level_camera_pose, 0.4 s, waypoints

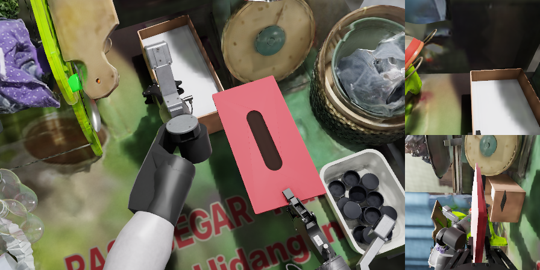R 164 925 259, -49 0 87, 0 100 0, 15. L -102 992 545, -29 58 76, 94 0 35, 4. Camera 1101, 0 92 39, 100 0 0
R541731315451500587500600500015 L475748386471558576594500535004

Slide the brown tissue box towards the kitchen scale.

R541731315451500587500600500000 L475748386471558576593500535028
